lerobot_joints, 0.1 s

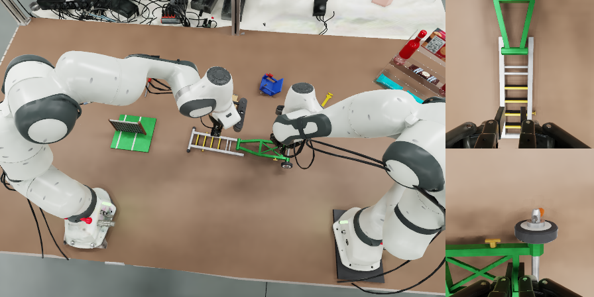R joints 71 11 -27 -143 21 141 31, 296 -229 57, -24 -1 -97, -11 -99 4, 8. L joints -27 17 -31 -120 13 133 31, 321 44 150, 0 0 -100, -99 11 0, 23. Camera -186 -4 1162, 39 2 -92, 8 -100 1
{"right_j1.pos": 70.5, "right_j2.pos": 11.4, "right_j3.pos": -26.9, "right_j4.pos": -143.0, "right_j5.pos": 21.1, "right_j6.pos": 140.9, "right_j7.pos": 30.8, "right_grip.pos": 10, "left_j1.pos": -27.1, "left_j2.pos": 16.9, "left_j3.pos": -30.7, "left_j4.pos": -119.6, "left_j5.pos": 12.7, "left_j6.pos": 133.4, "left_j7.pos": 30.7, "left_grip.pos": 26}

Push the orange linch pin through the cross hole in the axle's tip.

{"right_j1.pos": 70.5, "right_j2.pos": 10.9, "right_j3.pos": -27.0, "right_j4.pos": -143.5, "right_j5.pos": 20.9, "right_j6.pos": 141.0, "right_j7.pos": 30.9, "right_grip.pos": 0, "left_j1.pos": -27.0, "left_j2.pos": 16.9, "left_j3.pos": -30.8, "left_j4.pos": -119.6, "left_j5.pos": 12.6, "left_j6.pos": 133.4, "left_j7.pos": 30.7, "left_grip.pos": 25}
